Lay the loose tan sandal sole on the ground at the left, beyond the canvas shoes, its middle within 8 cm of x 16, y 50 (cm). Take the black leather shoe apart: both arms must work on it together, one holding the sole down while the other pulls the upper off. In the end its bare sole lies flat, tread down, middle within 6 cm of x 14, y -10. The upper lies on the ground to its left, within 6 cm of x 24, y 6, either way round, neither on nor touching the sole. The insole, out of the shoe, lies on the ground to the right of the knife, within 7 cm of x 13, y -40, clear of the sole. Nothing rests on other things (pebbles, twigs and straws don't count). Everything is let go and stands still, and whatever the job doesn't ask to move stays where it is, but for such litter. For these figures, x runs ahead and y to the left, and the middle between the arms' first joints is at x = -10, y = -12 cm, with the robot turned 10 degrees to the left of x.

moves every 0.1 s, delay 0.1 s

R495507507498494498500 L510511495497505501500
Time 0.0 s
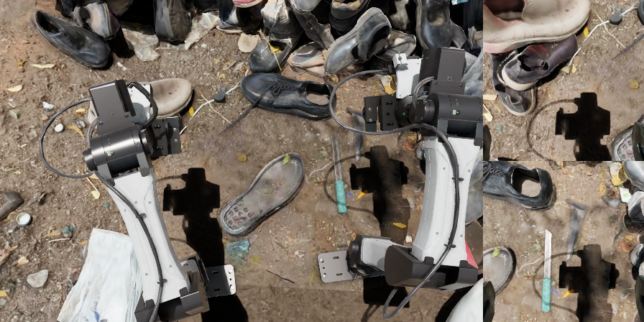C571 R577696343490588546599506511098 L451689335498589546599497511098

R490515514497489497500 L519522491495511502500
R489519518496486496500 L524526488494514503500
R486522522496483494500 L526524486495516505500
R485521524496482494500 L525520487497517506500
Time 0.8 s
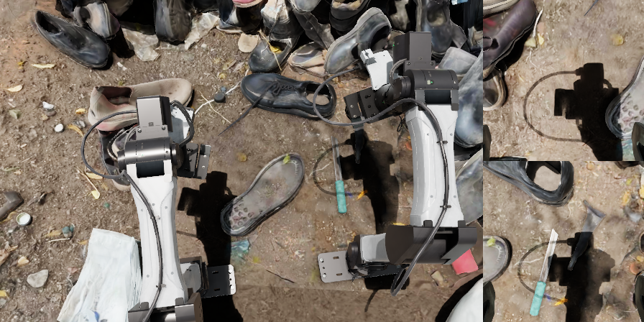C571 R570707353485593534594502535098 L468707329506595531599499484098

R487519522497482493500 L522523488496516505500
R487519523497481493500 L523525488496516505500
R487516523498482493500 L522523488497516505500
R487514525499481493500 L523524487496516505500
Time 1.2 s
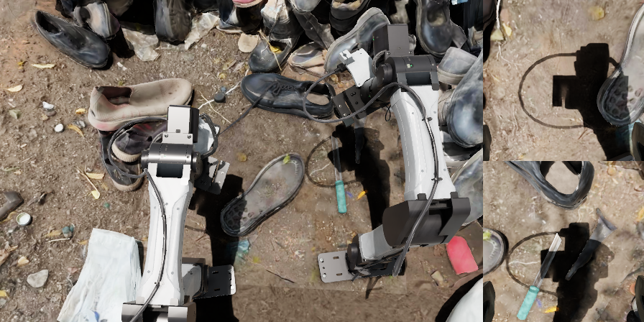C571 R566716358484596524586502551098 L478717325508597522594500467098

R487511526500481493500 L523524487496516505500
R488510525500482494500 L522523488496515505500
R488512525499481494500 L521525488496515504500
R488514525498481493500 L522527488495515504500
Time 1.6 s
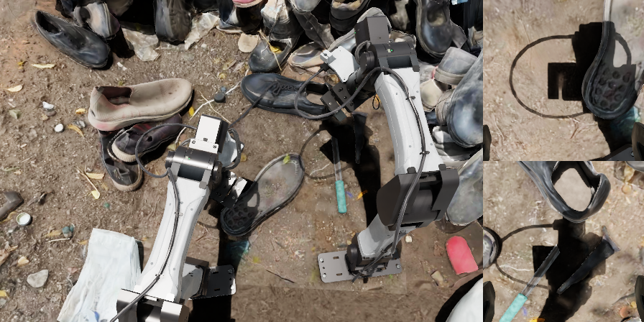C571 R561722364485597517576500565098 L487726321507599514587501451098

R488513523498482494500 L521528488494514504500
R487516521497481493500 L523529488493515505500
R487516520497480493500 L524531488493515505500
R488515518496481493500 L522529488493514505500
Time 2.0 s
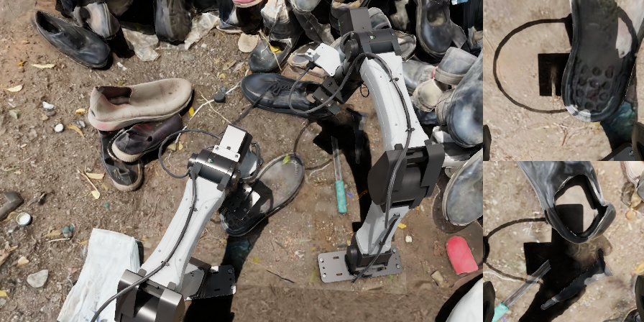C571 R557728372487598512564499577098 L496735316506600506578500437098

R488516517495481493500 L521529488493514505500
R489516515495482493500 L520527489494513504500
R491515510494484494500 L519525489494512504500
R494513505494486494500 L515520490495510503500
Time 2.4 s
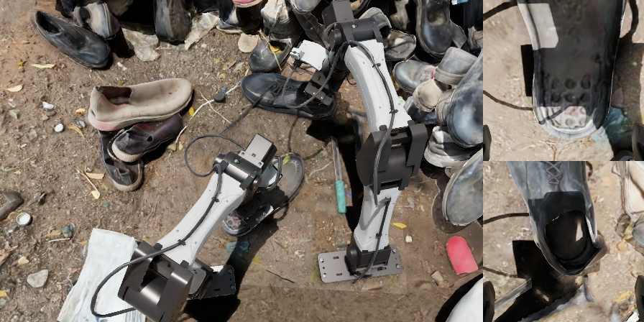C571 R553734381489599509550497587098 L505744313502600499567498426098

R495511503493488494500 L507512493496506502500
R495510502494489495500 L501507495498503502500
R495509501494489495500 L498504495498502502500
R496510497493490495500 L497503494498502502500
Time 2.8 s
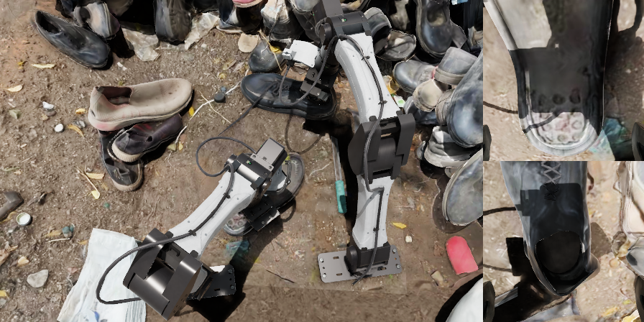C571 R550737385492599506541498591098 L508748312502600498563497422098

R497508497493492495500 L497503493497502502500
R498508497494492496500 L497503493497502503500
R498508496494493496500 L497503493497502503500
R498508496494493496500 L496503493497502503500
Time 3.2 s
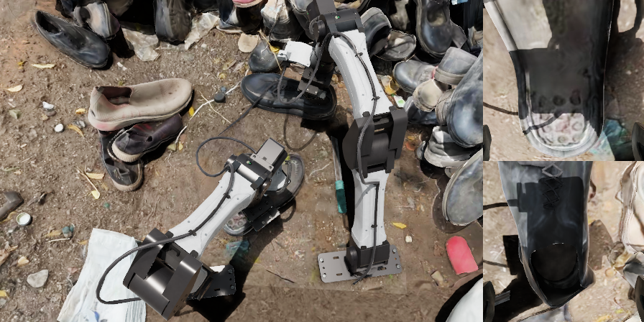C571 R549739387493600504534498594098 L509748312502600498563497422098

R498506495494494496500 L496503493497502502500
R499505494494495496500 L496503494497502502500
R500503491494497497500 L496503494497502503500
R501503491495497497500 L496502494497502503500
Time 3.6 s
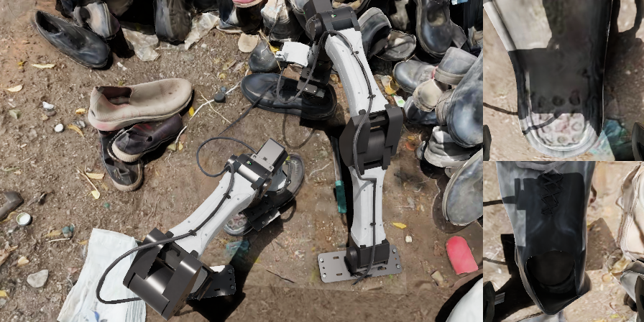C571 R548740388495600503531499595098 L509748312502600498563497422098

R501503491495498497500 L496502493497502503500
R501503491495498497500 L496502494497502502500
R501503491495498498500 L496502493497502502500
R501503491495498498500 L496502493497501503500
R501503491495498498500 L496502493497501503500
R501503491495498498500 L496502494497501503500
R501503491495498498500 L496502494497501502500
R501502493496498498500 L496502493497501502500
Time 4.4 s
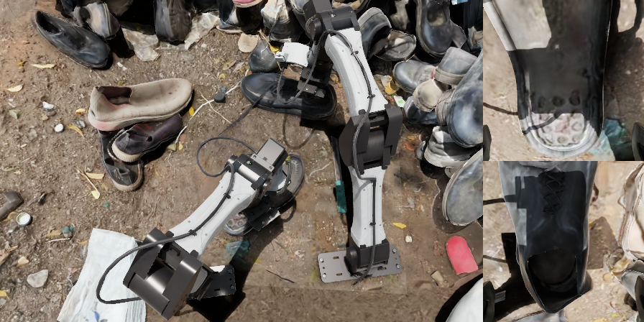C571 R548741387495600502530500595098 L509748312502600498562497422098

R500502495497499498500 L496502493497501503500
R500501497 L496502493497501503500
L496502494497501503500
L496502494497501502500
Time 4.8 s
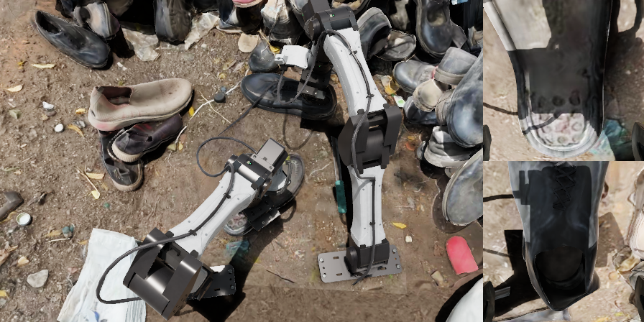C571 R548741386496600499529502596098 L509748312502600498562497422098

L496502493497501502500
L496502493497501503500
L496502493497501503500
L496502494497501502500
L496502494497501502500
L496502493497501503500
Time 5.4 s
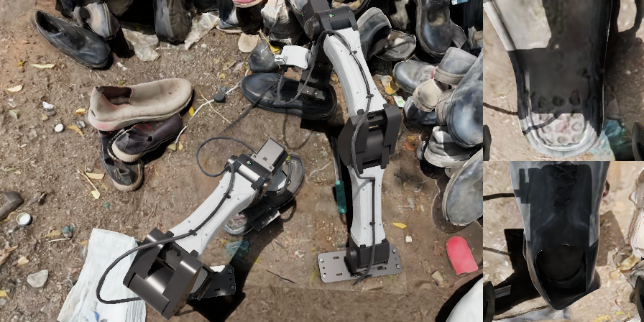C571 R548741386497600498529502596098 L509748312502600498562497422098

L496502493497501503500
L496502493497501503500
L496502494497501502500
L496502493497501502500
R495507501498499500500 L494508494497502502500
R491515501497499499500 L493514494497502502500
R489524501496499499500 L492519494497503502500
R490528499495499499500 L493520497498503502500
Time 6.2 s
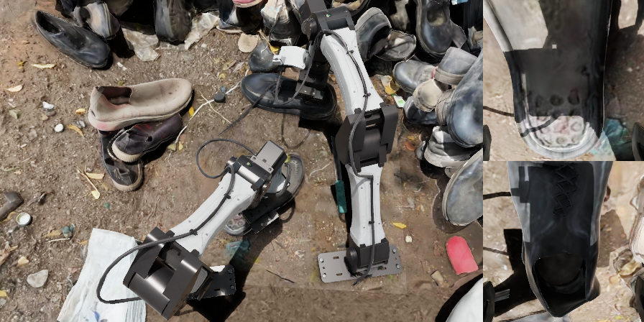C571 R547743386498600497528504596098 L508750311501600497562497421098

R494531500 L494521499
R497535502 L495521501
R499538503 L495521501
R498532506502501501500 L497519502
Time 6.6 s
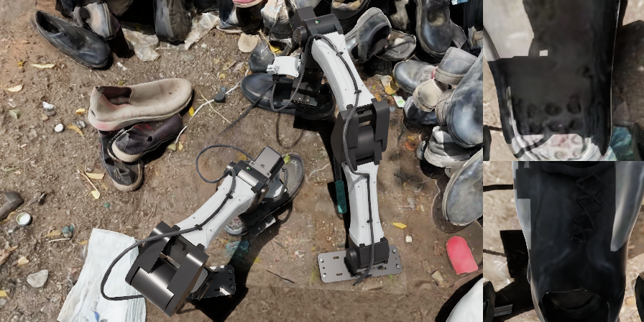C571 R545753384500600490526509596098 L507757310500600495560497420098

R498526508504501501500 L497516502
R498517507504501502500 L497511502
R498515506504501502500 L497509501
R498513505503501501500 L497509500
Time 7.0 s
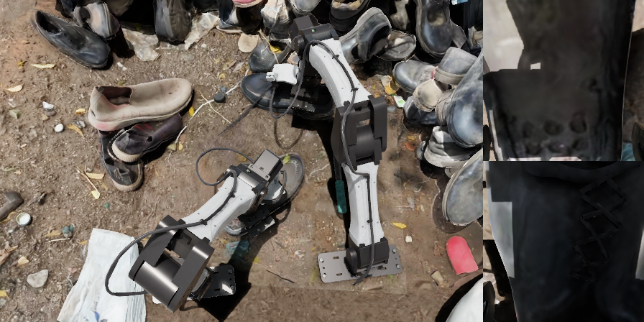C571 R545760384500600490526509596098 L507761310500600496560497420098

R498512504503501501500 L496510499
R499511504503501501500 L495510498
R499513502 L496509498
R499513502 L496508499
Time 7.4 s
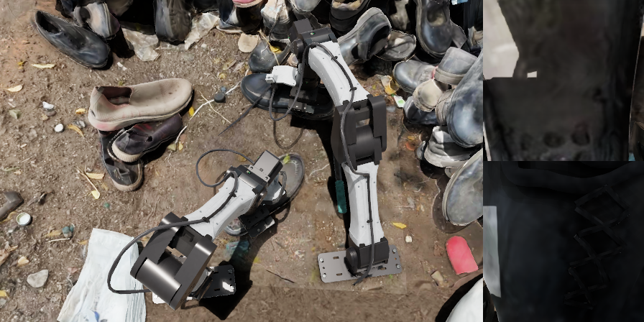C571 R545763385499600492526508596098 L507763310500600497560497420098

R499512502 L496508499
R499509502 L495506498
R499507502 L495505498
R499505501 L495503498
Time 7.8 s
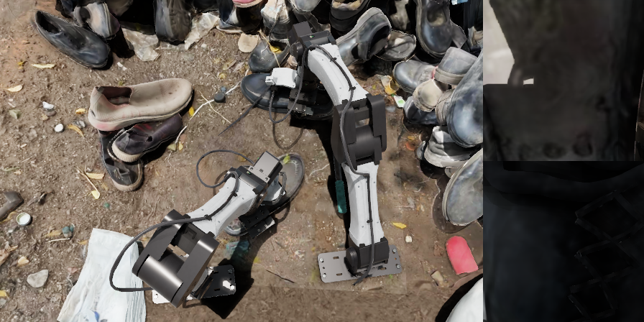C571 R545765385499600492526508596098 L507765311501600497560497420098

R499505500 L495503497
R500505500 L494503497
R500505500 L494503497
R500504500 L494503497
R500504500 L494503497
R500504500 L494503497
R500504500 L495502497
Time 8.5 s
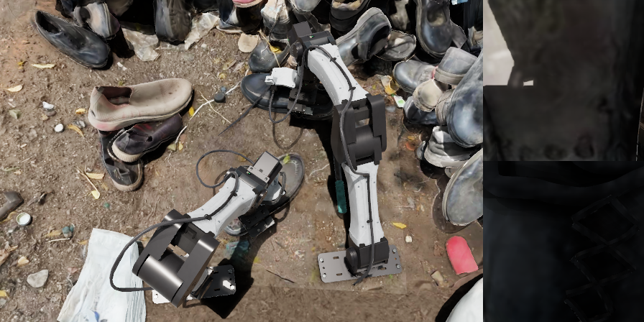C571 R545766386499600493526507596098 L507765311501600497560497420098

R500505500 L497501497
R500503500 L498500498
R500502500 L498500498
L498500497
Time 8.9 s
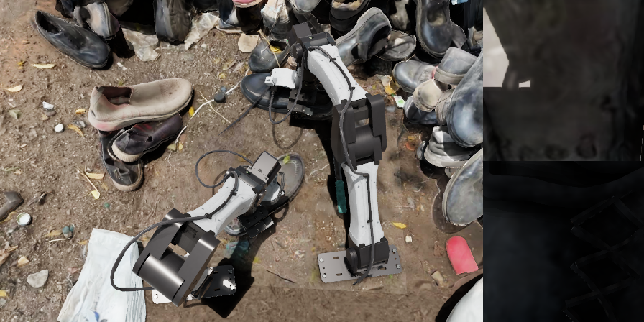C571 R545766386500600493526507596098 L507766311500600496560497420098

L498500498
L498500498
L498500498
L498500498
L498500497
L498500498
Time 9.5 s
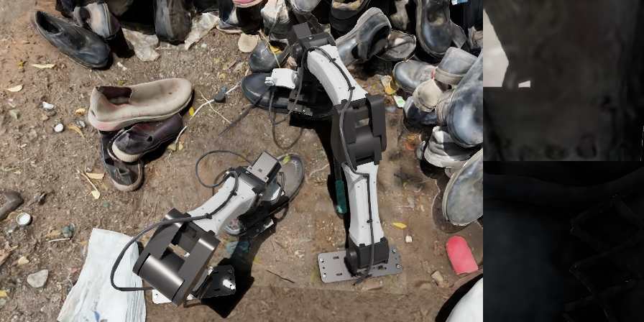C571 R545767386500600493526506596098 L507766311500600496559497420098

L498500497
L498500497
L498500497
L498500498
L498500498
R499500499500501501460 L499500498499500500460
R499500499500501501460 L499500498499500500460
R499500497499501502460 L499500498499500500460
R499500497499501502460 L498500498499500501460
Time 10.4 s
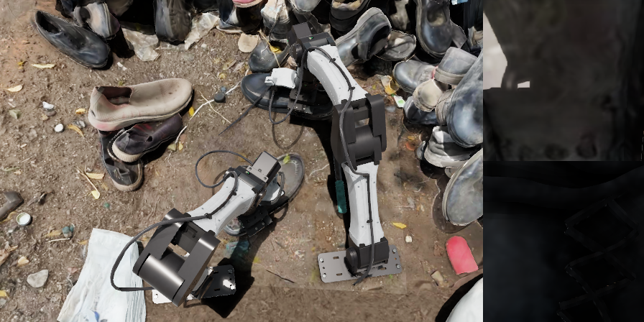C571 R545767386500600494526506596090 L506766311500600496560497420088

R499500497499501502460 L498500498499500501460
R499489496 L498478498500496501490
R498478495 L498456498499492501490
R498467493 L492440499499486501490
R498457492 L488430504502482499490
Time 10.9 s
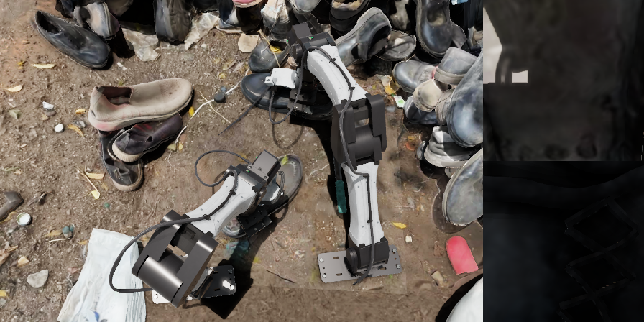C571 R545766386501600493526506596090 L505762310498600493562496421088

R496453489 L477440505503479498490
R494453488502501502490 L466452501500478500490
R494457486502501502490 L466464499499481500490
R493455482504500503490 L466466501500482500490
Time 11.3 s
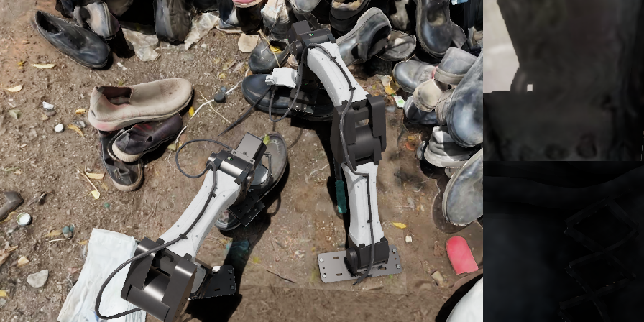C571 R545763383502599489527510596090 L497747313500600494576496436088

R493455478504500503490 L467465504502482499490
R494458476504500503490 L468465507504483499490
R492463476505500503490 L468465507504484499490
R491468474505500503490 L467465507504485499490
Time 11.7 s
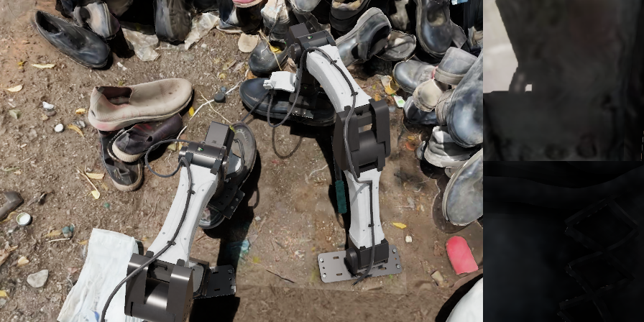C571 R544758376502599488527511596090 L484741315501600492589496454088

R491471477506500504490 L467466506504486499490
R489473479507499504490 L466466506504486500490
R489474480508499505490 L465468506504486500490
R489476480508499505490 L465469506503487500490
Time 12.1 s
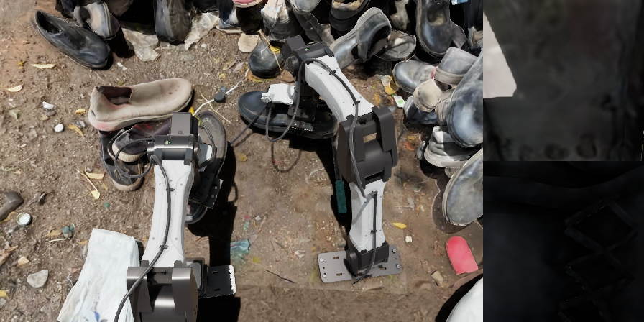C571 R542756366503599486526512596090 L471734317503600494596496473088

R488476480508499505490 L463475506503487500490
R488477480508499505490 L462480506502488501490
R488478480508499505490 L460483506502487501490
R490479487507500505490 L473484506502492501490
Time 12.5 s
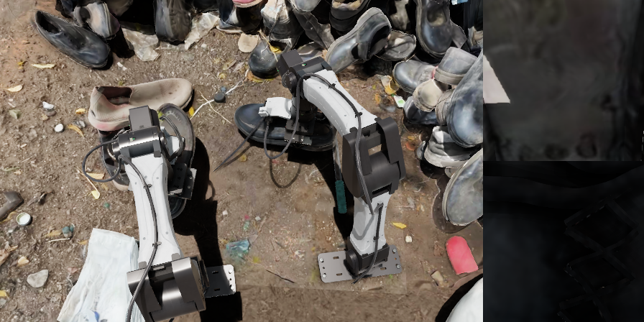C571 R541756357504599487523512597090 L457729318504600495599496491088

R490479488507500505490 L471485508503493501490
R490481487507500505490 L468486508503492501490
R490482481506499505490 L459486509503489501490
R490481485506499505490 L467487509503491501490
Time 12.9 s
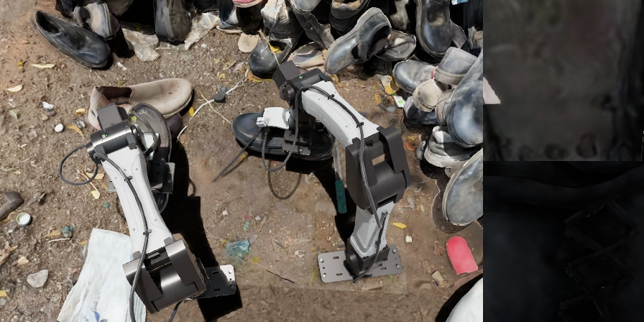C571 R539756351504599488522511597090 L445728319505600494600496503088

R490481486506500505490 L468487509503492501490
R489482485506500505490 L465487509503491502490
R489483479506500505490 L458486510504488502490
R490482484506499505490 L466487509504490502490
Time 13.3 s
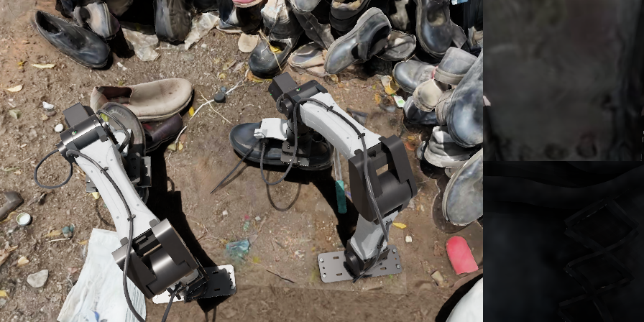C571 R538756344504599489521510597090 L432727320506600495599495516088

R490482484506500505490 L467488509503491502490
R490484484506500505490 L464487510503490502490
R490485479505500505490 L457487511503487502490
R491485484505500505490 L466488508503489502490
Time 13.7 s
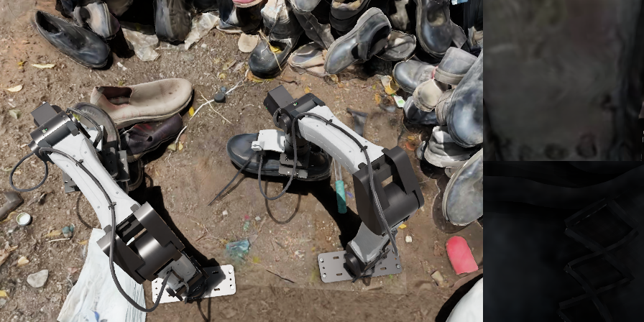C571 R536756337504599489519510598090 L420726322506600496596496528088

R491486487505500505490 L468491509503490503490
R490489487505501505490 L467494510502489504490
R490491483504500505490 L459495514503487505490
R491489488504500505490 L467495511503489505490
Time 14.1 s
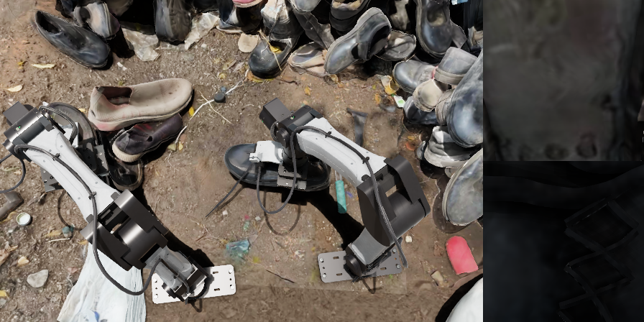C571 R535756330505599490518509598090 L408727323505600497593496537088

R492492492505501506490 L467498513503490507490
R492495495505501506490 L464499516504490509490
R492499493505501506490 L455502522505489511490
R491496496504501506490 L460500519505490511490
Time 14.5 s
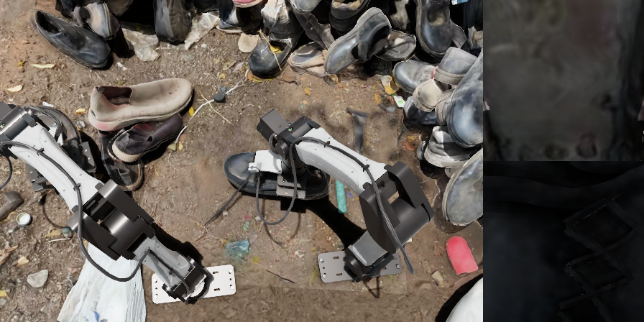C571 R534759326505599490517509598090 L399730325505600496589498545088

R490496499505501506490 L459502520506490512490
R490497501505501507490 L457503521506490512490
R490500500505500506490 L452505523506489513490
R491502500504500506490 L454515523506490512490
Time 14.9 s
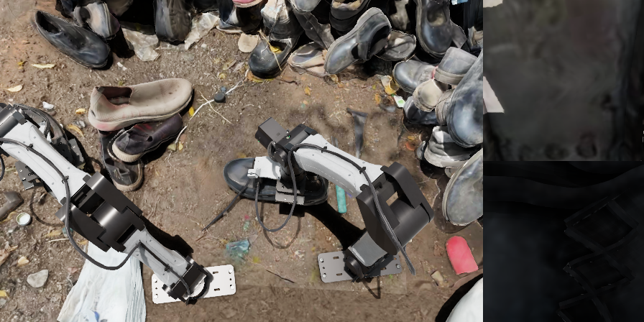C571 R534762323505599490517509598090 L390735328501600496586502551088

R490501502504500506490 L460522520506492511490
R491500504505501506490 L467520519506494510490
R491501505504501506490 L473526516505495509490
R491502505503500505490 L476533515504496508490
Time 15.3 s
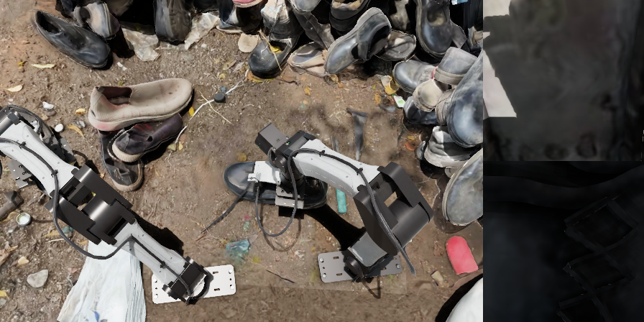C571 R534766322505599491517508598090 L381743331496600497583505556088

R491500505503500505490 L481526512504496506490
R492500505503500505490 L482521512504497506490
R492500504502500505490 L483516512505497507490
R492499504502500504490 L484512512505497507490
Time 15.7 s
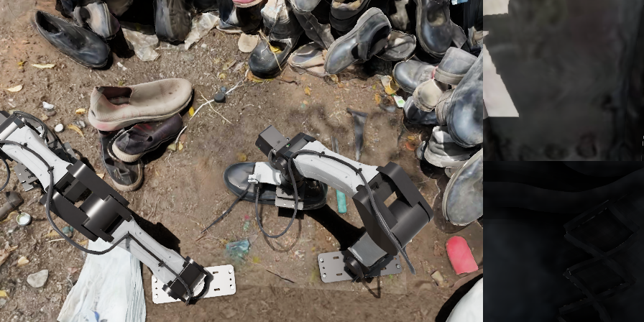C571 R534767322504600492518507598090 L379752332496600496582505557088

R492498504502499504490 L485511511504497507490
R493498504502499504514 L486506511504498506514
R492498504502499504509 L486505511504498506511
R493498504502499504508 L486504512505498506510
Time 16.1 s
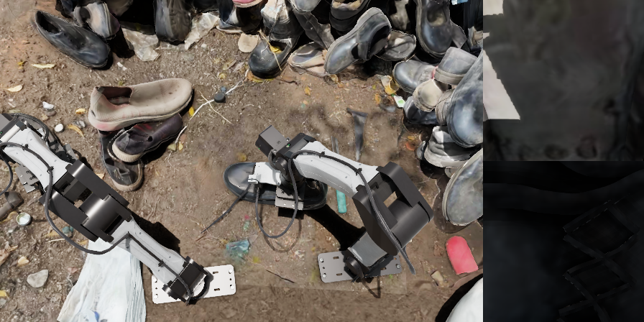C571 R534767322504600492518507598094 L378755332494600497582506557092

R493498503502500504500 L490504508503498504500
R494498503501500504500 L494504506502498503500
R495497501501500503500 L495504505501498502500
R496497500 L496503504
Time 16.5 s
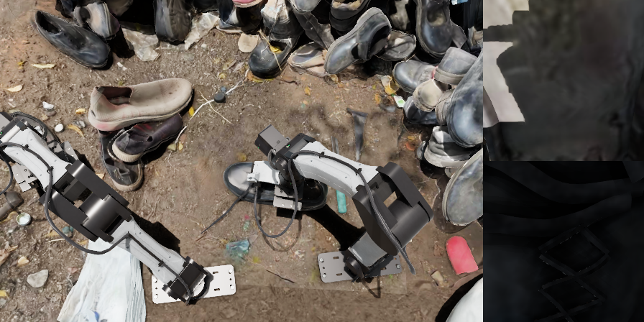C571 R533767323502600494518506598097 L377755333491600500581507558097

R497497500 L496501504
R497497500 L498489504
R497497500 L500477504501499502500
R496493500 L503463504502502502500
R496489500 L507451503503505502500
R497486500 L511446502503507502500
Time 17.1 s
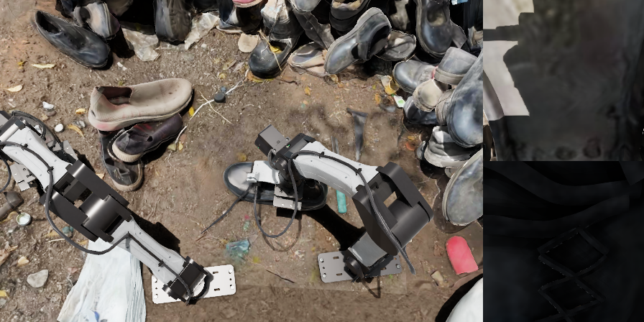C571 R533767323502600494518505598097 L377752333492600499582507557097

R497474500 L524439498506514500500
R497463500 L535433495508519499500
R496455501 L544438493510521498500
R496454500 L549450492510522496500
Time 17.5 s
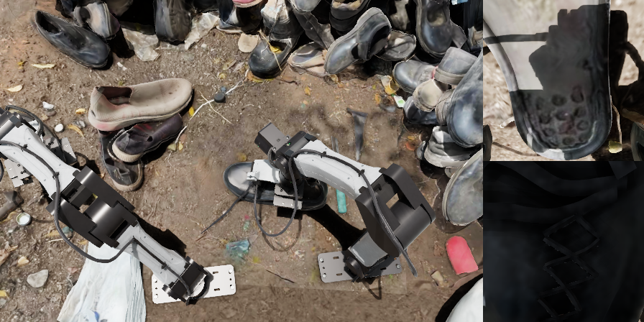C571 R532763324502600494518505598097 L382739332492600503588506548097

R500460496 L548465492508520494500
R503464494498500502500 L548475495507521494500
R505465493498500503500 L550479497508522495500
R504468495499499504500 L548479499508520496500
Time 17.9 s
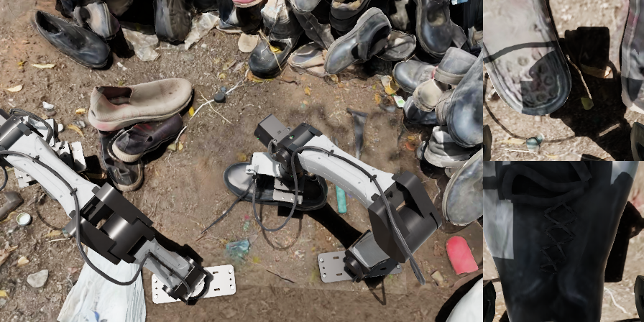C571 R532754324501600495518505598097 L395730328498600509595499531097

R507472495500499508500 L550480503508521497500
R511478496501499510500 L551483506509522498500
R513482496501499511500 L549488505507520498500
R515489492500498512500 L549489506508521499500
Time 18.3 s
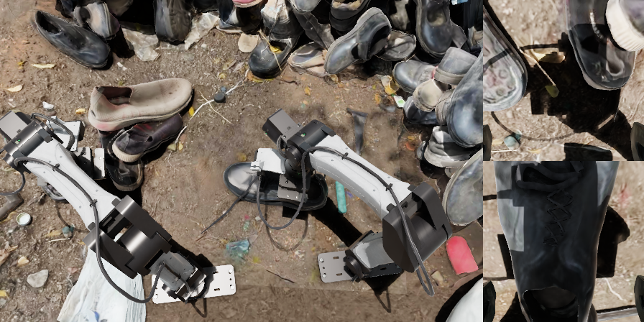C571 R533748324494600497519504598097 L410727327503599513599495513097

R515494491500497514500 L548488506509521500500
R512495493501497514500 L544489506509519500500
R509493497503496516500 L544488508510520500500
R507492499504496517500 L545489509510520500500
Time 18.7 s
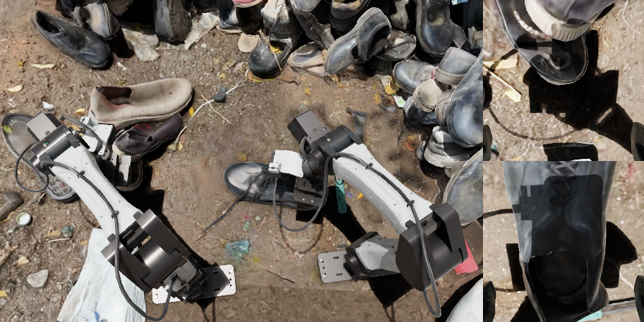C571 R540748321485599495520508598097 L425727327508599514599493493097

R506493500505496516500 L543490508510519500500
R506492499505495517500 L544490508510519500500
R506492499506495518500 L544490508511520500500
R505492499505495517500 L542491508510519499500
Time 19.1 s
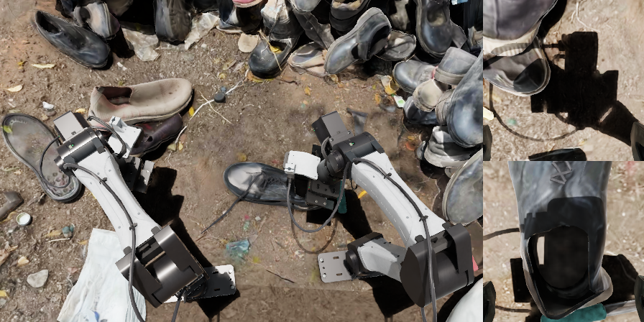C571 R545748320473596496520510597097 L439727327512598515596492474097

R505492499506494517500 L544491508510519499500
R505491498506494518500 L545492508510520498500
R505492498506495517500 L541492508509518498500
R505494498507494518500 L542494508509519497500
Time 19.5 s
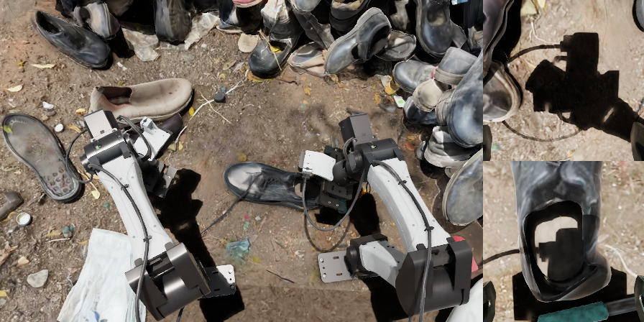C571 R549749320460592499520510597097 L453727327516597516589492455097

R504496497508494519500 L544496508509521496500
R502496497507494516500 L538496507508518496500
R499499498508494517500 L539496507509519496500
R498502499508494519500 L542496508509521495500
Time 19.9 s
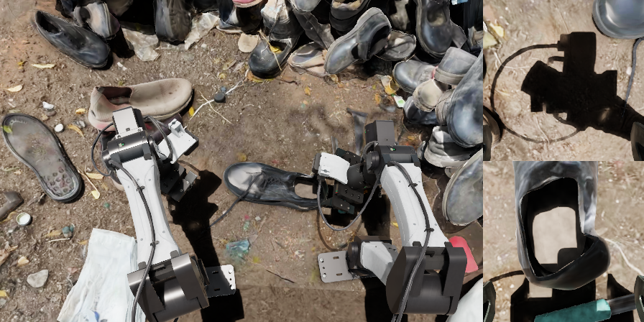C571 R553750320449586501519510598097 L465728327522597514579491439097

R498503499507495516500 L536495507508518495500
R497506500507495517500 L539495507508519495500
R497507502509495519500 L542497507508520494500
R498505502507497516500 L538497507507518494500
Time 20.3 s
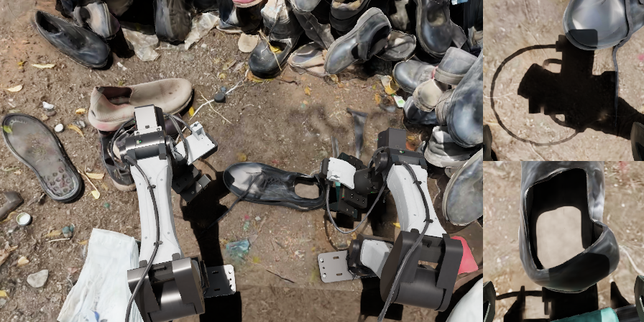C571 R554754318438578502516511598097 L476729327526596511566491425097

R498506503508497517500 L540498506507519494500
R499505504510497518500 L543499507507520493500
R499505503508498516500 L538500506506517494500
R497499503508498511500 L540501507505519493500
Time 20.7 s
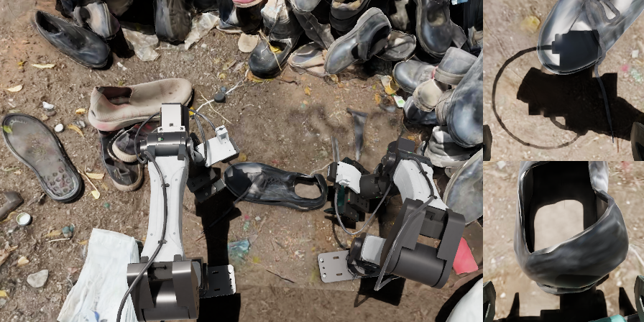C571 R555759318427569502515513598097 L487730327530595509549492413097

R495492505509498507500 L543502507504520493500
R495491504507499506500 L539501506504518493500
R496492503505500506500 L542500507505519493500
R496492502503501505500 L544498507506520492500
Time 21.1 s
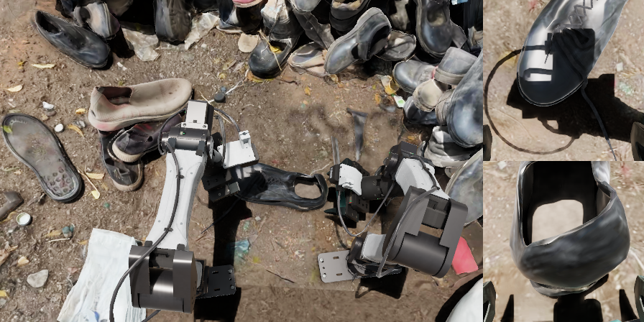C571 R554760318425566503512508599097 L498733326534594503532491406097

R496492501502501505500 L539497507505518493500
R496492501502501505500 L542498507505518492500
R496492501502501505500 L541497508505517491500
R496492501502501505500 L543495508506518491500
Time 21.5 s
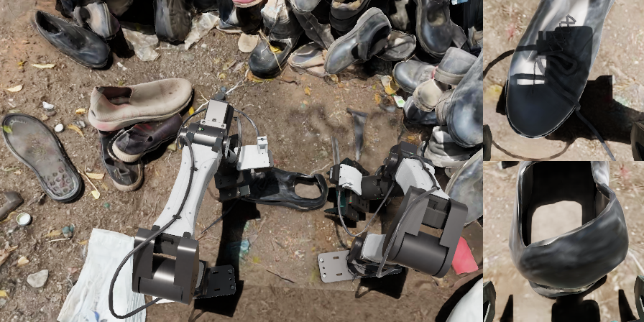C571 R554760319425566504511508599097 L507736325536593496515490402097

R496492501502501505500 L539495508506516491500
R496492501502501505500 L534494508506513491500
R497493500501501504500 L531493508505510491500
R498495499500501503500 L528493507505509492500
